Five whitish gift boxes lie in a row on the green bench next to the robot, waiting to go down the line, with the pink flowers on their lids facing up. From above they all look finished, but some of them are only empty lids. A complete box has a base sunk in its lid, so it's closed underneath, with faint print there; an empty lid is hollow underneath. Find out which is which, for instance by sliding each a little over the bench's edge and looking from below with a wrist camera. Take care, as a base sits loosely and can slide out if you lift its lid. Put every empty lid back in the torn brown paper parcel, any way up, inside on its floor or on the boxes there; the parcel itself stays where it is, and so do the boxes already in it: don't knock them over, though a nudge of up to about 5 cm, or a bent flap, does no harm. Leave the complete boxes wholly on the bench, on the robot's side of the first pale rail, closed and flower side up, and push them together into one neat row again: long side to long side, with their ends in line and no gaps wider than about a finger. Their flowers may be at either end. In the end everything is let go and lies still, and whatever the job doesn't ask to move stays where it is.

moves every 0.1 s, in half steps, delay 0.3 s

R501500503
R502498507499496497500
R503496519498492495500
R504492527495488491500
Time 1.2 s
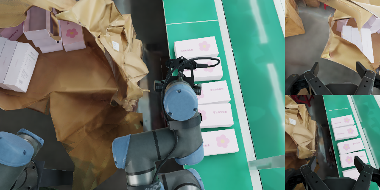C571 R518704329506587549599500488087 L290703354502587548600502492087

R509492538493484491500
R510492547492480488500
R514494557491478486500
R515496566489474485500
R522498575488470482500
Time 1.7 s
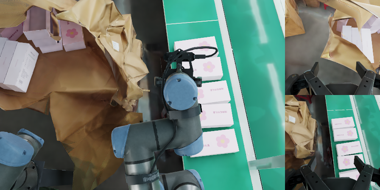C571 R519703334507589546600494497087 L290703354502587548600502492087

R525504583485466483500
R529510589483466483500
R536518594483464483500
R540526600483460483500
R548536603482458484500
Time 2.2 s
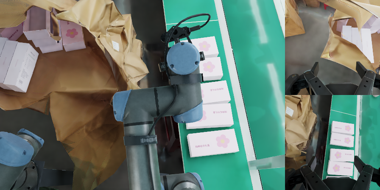C571 R523703350509592539596482520087 L290703354502587548600502492087

R553544607482456486500
R561554606482456486500
R565564607481454488500
R570574605480454490500
R574584600480454492500
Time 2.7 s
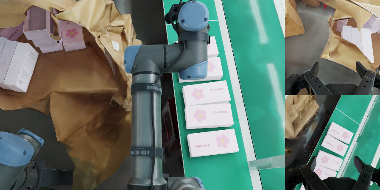C571 R533710373510595529581476553087 L290703354502587548600502492087

R579592594481454493500
R584600587483454495500
R585606579484456496500
R586610570486456499500
R583614563486458499500
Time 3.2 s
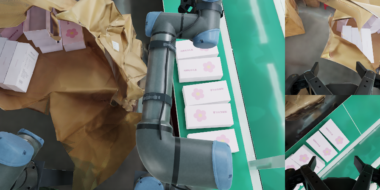C571 R549728396508598517555481582087 L290703354502587548600502492087

R582614554487460501500
R577612545487462501500
R574608536488464504500
R568604529490468503500
R562596522492472503500
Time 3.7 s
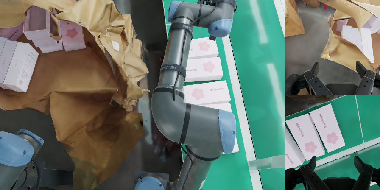C571 R568753411505600508524491597087 L290703354502587548600502492087

R554586517494476504500
R546574514494478504500
R538562508495484502500
R528546505497488501500
R516528502497494501500
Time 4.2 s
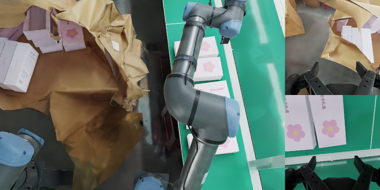C571 R582775416501600502501498600087 L290703354502587548600502492087

R508512501
R502504501
hold
hold
hold
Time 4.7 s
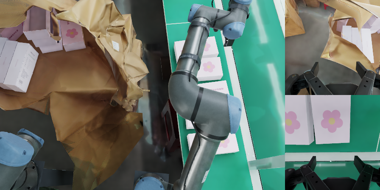C571 R587783417500600499493501600087 L290703354502587548600502492087

R503514499500500500465
R501526498500500500465
R500536496500500500466
R500534496500500500482
R500534496
R500534496
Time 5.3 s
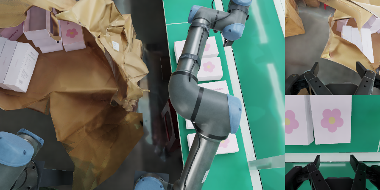C571 R587785417500600500493500600064 L290703354502587548600502492087

R500534496
R499534497
R500534500
R498530499
R490526498
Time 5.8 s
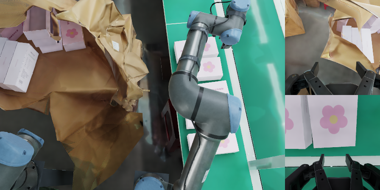C571 R587792416500600500493500600053 L290703354502587548600502492087

R480522496
R473520498
R470506499
R468498498
R467494498
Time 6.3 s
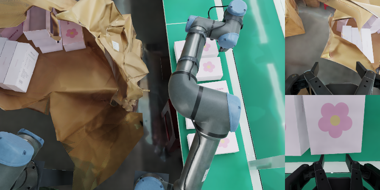C571 R585799416500600499494501600053 L290703354502587548600502492087

R468496498
R468494498
R468494498
R464494499
R468496498
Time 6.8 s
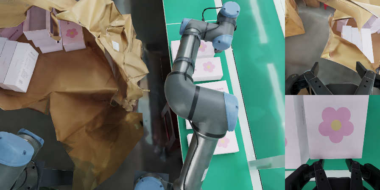C571 R578800415500600499494501600053 L290703354502587548600502492087

R468496498
R468494498
R466494499
R468494498
R468496498
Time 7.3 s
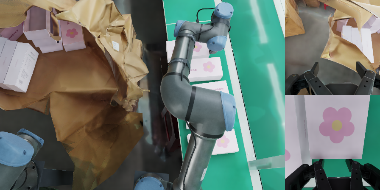C571 R572800414500600499494501600053 L290703354502587548600502492087

R468496498
R470496499
R473494498
R478494500
R489484500
